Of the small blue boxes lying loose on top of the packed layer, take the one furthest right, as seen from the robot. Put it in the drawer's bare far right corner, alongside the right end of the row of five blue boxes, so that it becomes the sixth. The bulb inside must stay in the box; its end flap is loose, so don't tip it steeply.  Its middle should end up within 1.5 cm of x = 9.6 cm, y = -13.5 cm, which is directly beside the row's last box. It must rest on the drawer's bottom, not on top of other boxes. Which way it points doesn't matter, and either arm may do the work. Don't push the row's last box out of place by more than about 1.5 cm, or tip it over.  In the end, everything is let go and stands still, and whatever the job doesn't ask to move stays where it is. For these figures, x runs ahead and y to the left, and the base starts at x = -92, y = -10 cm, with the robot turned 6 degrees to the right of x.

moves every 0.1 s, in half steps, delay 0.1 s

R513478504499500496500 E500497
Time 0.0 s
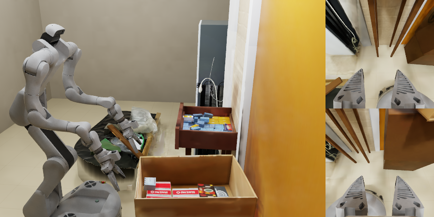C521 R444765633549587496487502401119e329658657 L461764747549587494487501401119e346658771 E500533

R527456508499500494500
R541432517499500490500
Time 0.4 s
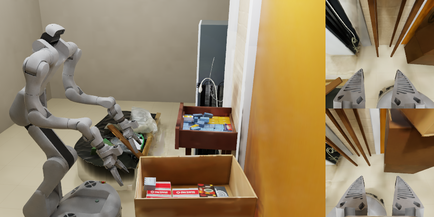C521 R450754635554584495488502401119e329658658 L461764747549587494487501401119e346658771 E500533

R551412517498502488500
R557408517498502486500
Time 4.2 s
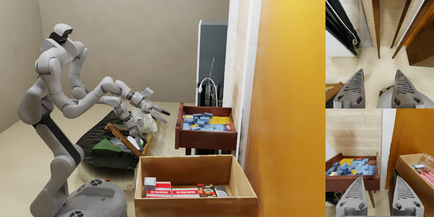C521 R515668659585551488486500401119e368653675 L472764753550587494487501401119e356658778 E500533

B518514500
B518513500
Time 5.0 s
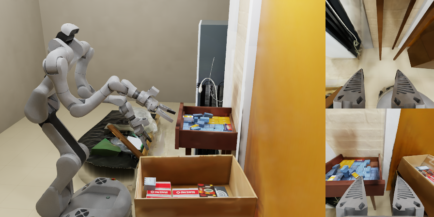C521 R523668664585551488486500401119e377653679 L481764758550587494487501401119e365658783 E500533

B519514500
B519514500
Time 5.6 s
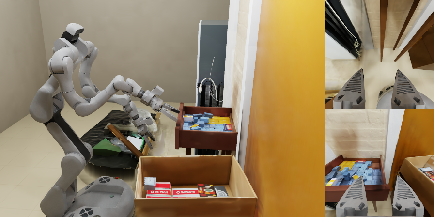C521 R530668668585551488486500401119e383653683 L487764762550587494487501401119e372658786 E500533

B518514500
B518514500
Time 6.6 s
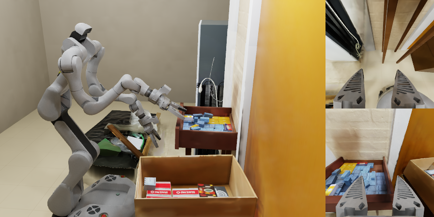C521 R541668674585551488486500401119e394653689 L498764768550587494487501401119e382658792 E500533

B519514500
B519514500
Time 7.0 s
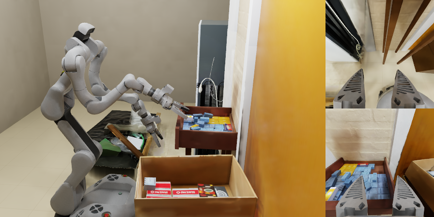C521 R545668677585551488486500401119e399653692 L503764771550587494487501401119e387658795 E500533

B518514500
B518514500
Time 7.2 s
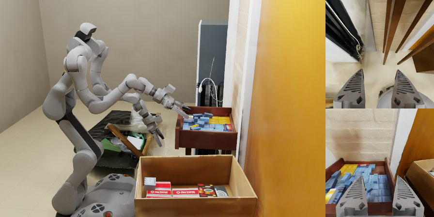C521 R547668678585551488486500401119e401653693 L505764772550587494487501401119e389658796 E500533

B518514500
B518513500
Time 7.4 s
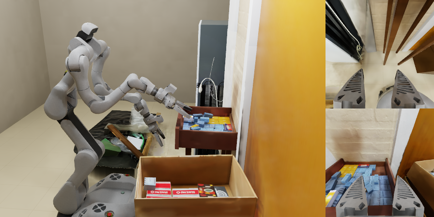C521 R549668679585551488486500401119e403653694 L507764773550587494487501401119e391658798 E500533

B518513500
B518513500
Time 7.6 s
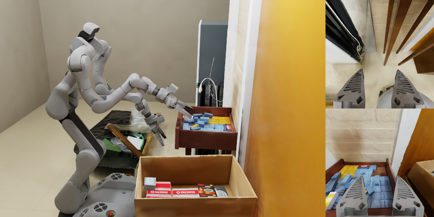C521 R551668680585551488486500401119e405653696 L509764774550587494487501401119e393658799 E500533

B518514500
B519514500
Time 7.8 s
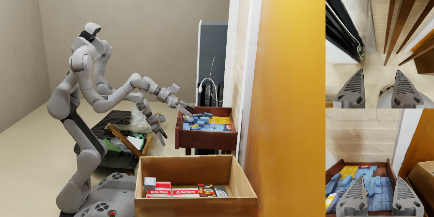C521 R554668681585551488486500401119e407653697 L511764776550587494487501401119e395658800 E500533

B515511500
B511508500
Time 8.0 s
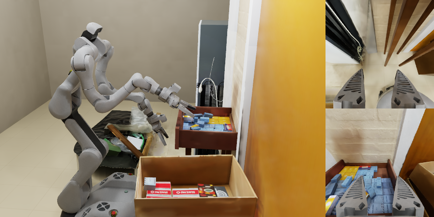C521 R556668683585551488486500401119e409653698 L513764777550587494487501401119e398658801 E500533

B507505500
B504503500
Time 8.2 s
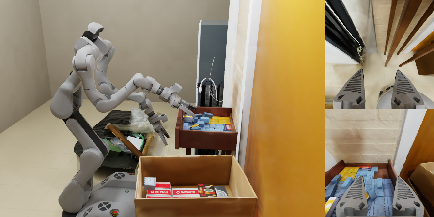C521 R557668683585551488486500401119e411653699 L515764778550587494487501401119e399658802 E500533

hold
hold
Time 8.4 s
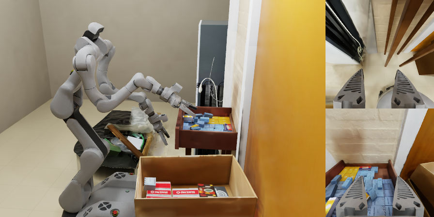C521 R557668684585551488486500401119e411653699 L515764778550587494487501401119e399658802 E500533

hold
R510516499500498502490
R518532498501498508490
R531544494502498512476
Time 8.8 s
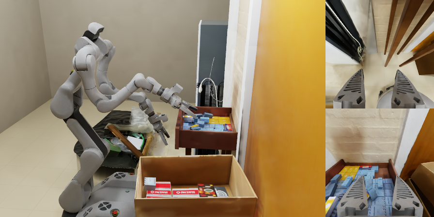C521 R558671684584552489487500401110e413653699 L515764778550587494487501401119e399658802 E500533

R540552497504498514481
R544558496504498516474
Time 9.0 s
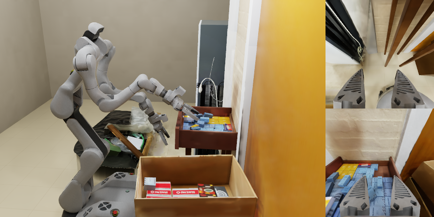C521 R562676683582556489487500401092e417651698 L515764778550587494487501401119e399658802 E500533

R544558498502496516483e564480477
R538546499502496514479e555482474
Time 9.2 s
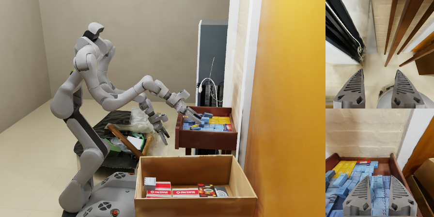C521 R566683683578562491489500401073e422649697 L515764778550587494487501401119e399658802 E500533

R534538485502500512488
R527526490501500508489
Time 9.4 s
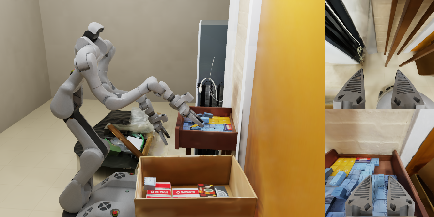C521 R569688683575566492490500401059e428648694 L515764778550587494487501401119e399658802 E500533

R520516497501500504495
R512506498
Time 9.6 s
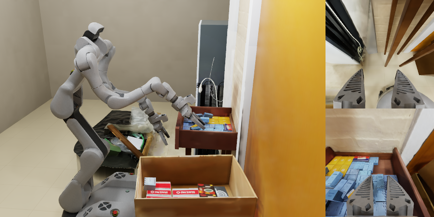C521 R571691682573568492490500401052e431646694 L515764778550587494487501401119e399658802 E500533

R506498499e505500489
R504496499
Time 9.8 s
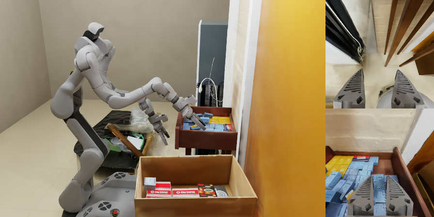C521 R572692682573568493490500401050e432646693 L515764778550587494487501401119e399658802 E500533

R503496496
R502498500
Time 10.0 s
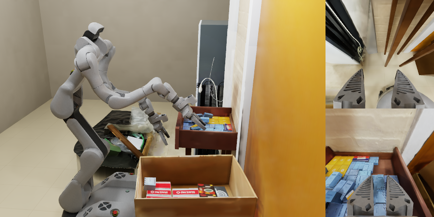C521 R572692682573568493490500401050e432646692 L515764778550587494487501401119e399658802 E500533

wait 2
R502510500501500504500
R504524499501500508500
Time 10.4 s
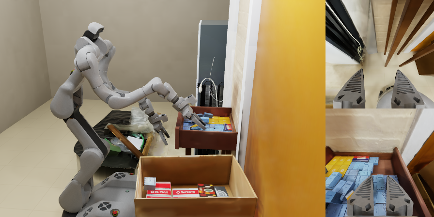C521 R572692682572569493490500401050e433645692 L515764778550587494487501401119e399658802 E500533

R506528499501500508500
R508528499503500508500
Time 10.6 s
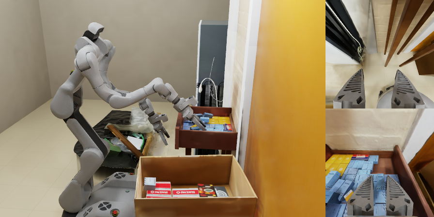C521 R572695682570571492490500401050e434644692 L515764778550587494487501401119e399658802 E500533

R506518501503500504495
R506506501502500502495
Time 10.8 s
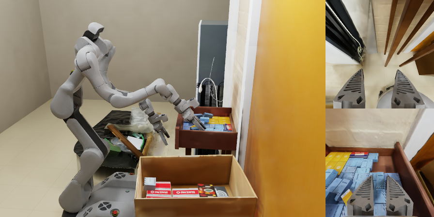C521 R572698682568573493490500401049e436643692 L515764778550587494487501401119e399658802 E500533

R502502502502500500494e504500485
R502498502500500500494e502502486
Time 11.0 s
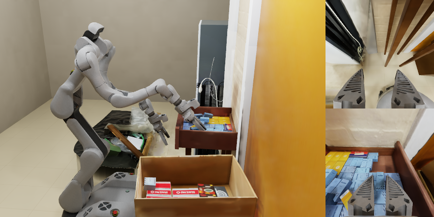C521 R573699682568573494490501401044e436643691 L515764778550587494487501401119e399658802 E500533

R503498492498500500494
R504498497500500500494
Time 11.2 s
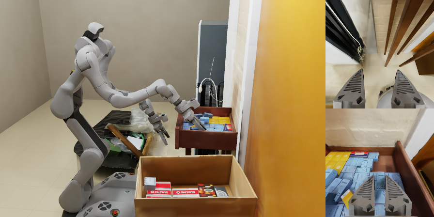C521 R573699682568573493490500401039e437643690 L515764778550587494487501401119e399658802 E500533

R500500500500500500494
R500498502500500500494
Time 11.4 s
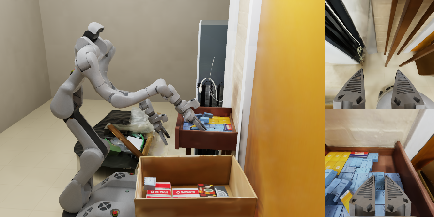C521 R573699682568573493490500401034e437643690 L515764778550587494487501401119e399658802 E500533

R500498502500500500494
R500498502500500500494
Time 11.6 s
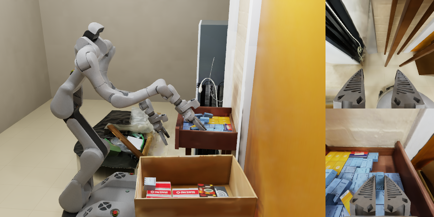C521 R573699682568573493490500401030e437643690 L515764778550587494487501401119e399658802 E500533

R500500500500500500494
R500500500500500500494
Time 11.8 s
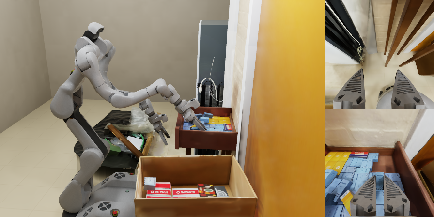C521 R573699682568573493490500401027e437643690 L515764778550587494487501401119e399658802 E500533

R500500500500500500495
R500500500500500500495
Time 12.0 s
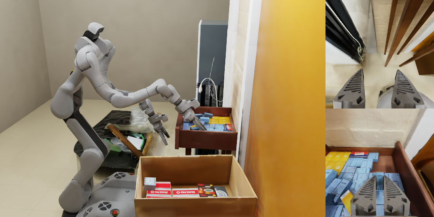C521 R573699682568573493490500401026e437643690 L515764778550587494487501401119e399658802 E500533

R502484500500500500507
R504470499
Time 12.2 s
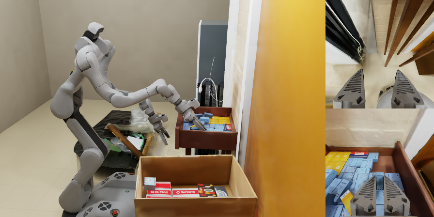C521 R573699682568573493490500401026e437643690 L515764778550587494487501401119e399658802 E500533

R524464501
R545468504
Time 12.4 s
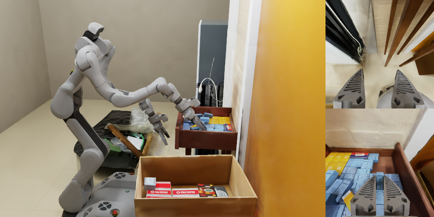C521 R574696682567573493490500400026e439642690 L515764778550587494487501401119e399658802 E500533

R565480505
R582488507e561446486
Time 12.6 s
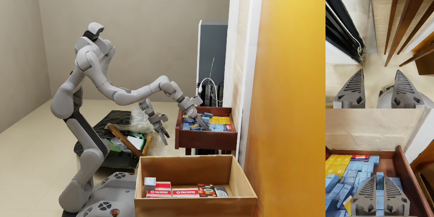C521 R578694683567574493490500400026e443638690 L515764778550587494487501401119e399658802 E500533

R579496506e558444484
R574498494
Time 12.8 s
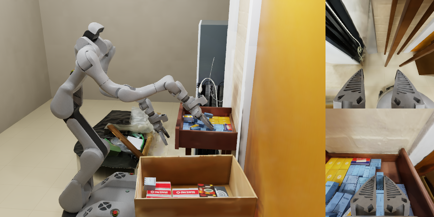C521 R586695685567574494490500400026e449633689 L515764778550587494487501401119e399658802 E500533

R552500497
R536496501
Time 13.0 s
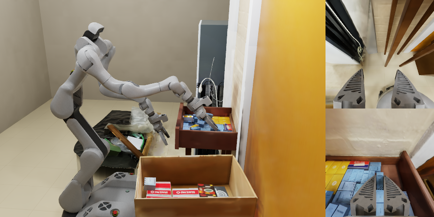C521 R592696684567574493490500401026e454627689 L515764778550587494487501401119e399658802 E500533

R518496502
R508494501
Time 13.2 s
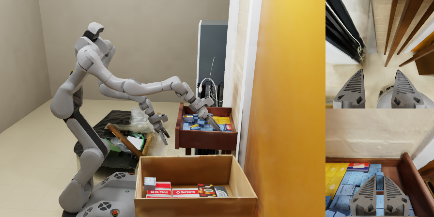C521 R595696684567574493490500401026e456624689 L515764778550587494487501401119e399658802 E500533

R504496501
hold
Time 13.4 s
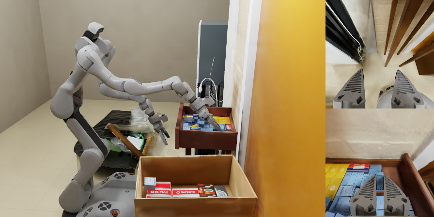C521 R595695684567574493490500401026e457623689 L515764778550587494487501401119e399658802 E500533

R502498502
hold
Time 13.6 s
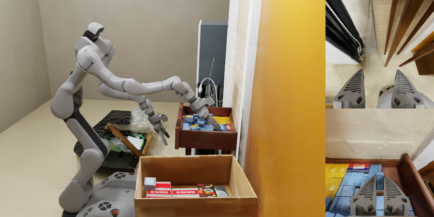C521 R595695684568573493490500401026e457623689 L515764778550587494487501401119e399658802 E500533

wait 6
R502510498
R501522494
R499534494
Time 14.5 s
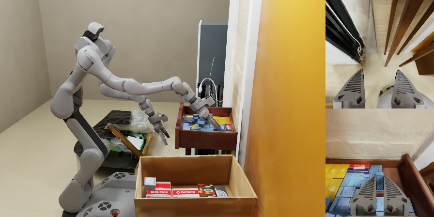C521 R596696684568573493490500401026e457623689 L515764778550587494487501401119e399658802 E500533

R501536496
R504530499
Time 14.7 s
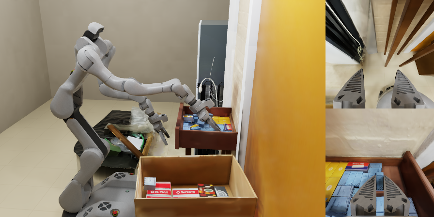C521 R596700684568573493490500401026e457623689 L515764778550587494487501401119e399658802 E500533

R506522501
R506514501
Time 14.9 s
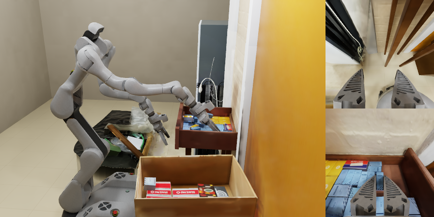C521 R596704684568573493490500401026e457622689 L515764778550587494487501401119e399658802 E500533

R506506501
R504500501
